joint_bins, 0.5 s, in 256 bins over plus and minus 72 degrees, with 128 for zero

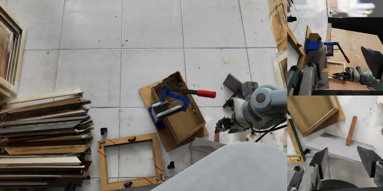R joints -28 -1 -61 119 131 -13 29, 184 -348 188, 6 16 -98, -46 -87 -17, 52. L joints 87 -43 -3 -75 -98 22 62, 281 191 223, 62 -78 0, 0 0 100, 59. Camera 105 27 1190, 32 -18 -93, -50 -87 0

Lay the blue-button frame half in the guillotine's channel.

123 138 123 143 94 139 139 131 128 128 128 128 128 128 128 151
